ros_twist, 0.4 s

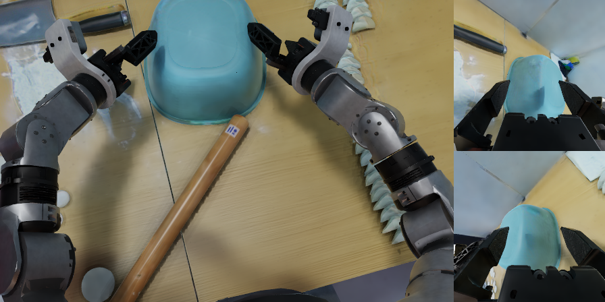R 422 -145 100, 86 28 -42, -13 -69 -71, 82. L 454 57 110, 65 -58 -48, -10 -70 71, 82. Camera 114 5 723, 24 -6 -97, -26 -97 0

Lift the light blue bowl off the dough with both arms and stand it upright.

right_twist: {linear: {x: 0.019, y: 0.038, z: -0.025}, angular: {x: 0.01, y: 0.01, z: 0.05}}
right_gripper: {position: 0.082}
left_twist: {linear: {x: 0.003, y: -0.044, z: -0.041}, angular: {x: 0.01, y: -0.01, z: 0.04}}
left_gripper: {position: 0.082}
